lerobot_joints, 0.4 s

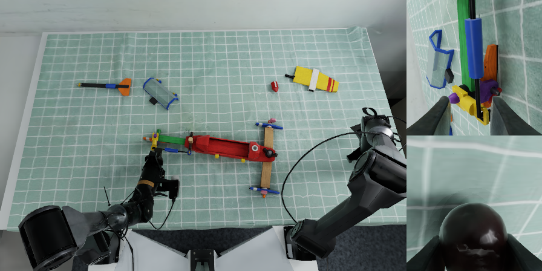R joints -33 114 -67 -34 52 -23, 245 -571 28, -24 -37 -90, 26 -91 31, 39. L joints -59 87 -17 -65 -47 115, 264 140 78, 85 -11 -51, -50 14 -86, 27. Camera 6 0 928, 36 -1 -93, -2 -100 0
{"right_j1.pos": -32.8, "right_j2.pos": 114.1, "right_j3.pos": -67.4, "right_j4.pos": -34.4, "right_j5.pos": 52.3, "right_j6.pos": -23.3, "right_grip.pos": 37, "left_j1.pos": -58.8, "left_j2.pos": 87.4, "left_j3.pos": -16.5, "left_j4.pos": -64.6, "left_j5.pos": -47.4, "left_j6.pos": 115.3, "left_grip.pos": 26}

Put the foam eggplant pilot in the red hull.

{"right_j1.pos": -32.8, "right_j2.pos": 112.4, "right_j3.pos": -68.0, "right_j4.pos": -33.3, "right_j5.pos": 54.0, "right_j6.pos": -25.0, "right_grip.pos": 35, "left_j1.pos": -58.8, "left_j2.pos": 87.4, "left_j3.pos": -16.5, "left_j4.pos": -64.6, "left_j5.pos": -47.4, "left_j6.pos": 115.3, "left_grip.pos": 26}
